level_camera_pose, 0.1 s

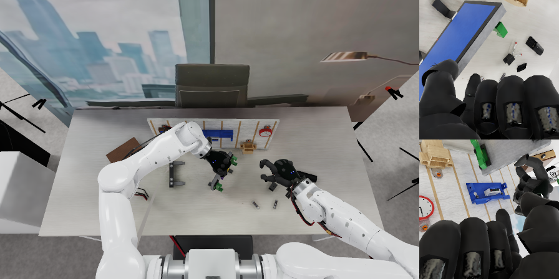R 194 954 341, -85 52 4, 5 14 -99, 22, tips -17 -132 192, -8 -160 191, -19 -118 105, -9 -115 98, 5 -116 88. L 36 1061 399, 6 98 17, 87 3 -49, 22, tips -17 141 198, -11 164 191, -13 122 113, 1 121 103, 13 122 90. Camera 1233, -1 89 45, 100 2 0
R548738335415552504505514401022t500500500i500500500m500500500r500500500l500500500 L509765350506598517587503451022t500500500i500500500m500500500r500500500l500500500

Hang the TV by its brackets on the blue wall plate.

R548738335415552504505514401025t501499500i500501499 L509766350506598517587503451023t501500500i500499500
